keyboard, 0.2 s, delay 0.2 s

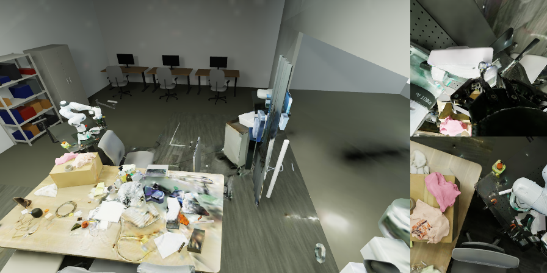R -1669 1644 2622, -1 98 -21, 99 4 16, 40. Camera 1971, 0 57 82, 100 0 0

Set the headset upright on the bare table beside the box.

> d22 r35 s26 x40
